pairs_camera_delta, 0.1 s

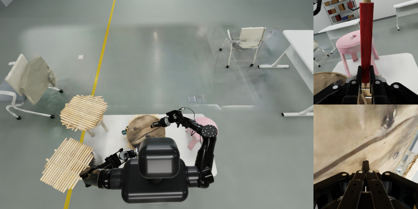R -37 175 1235, -73 33 60, -65 -9 -75, 0. L 17 313 1123, 95 -13 27, 20 94 -27, 13. Camera 1431, 2 -52 -85

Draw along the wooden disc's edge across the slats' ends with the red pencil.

R: position x=+4 y=+3 z=+4 rotation rx=-0.1 ry=+0.9 rz=-0.6 | L: position x=+15 y=-17 z=+11 rotation rx=-0.5 ry=-2.7 rz=-0.6 grip=-13
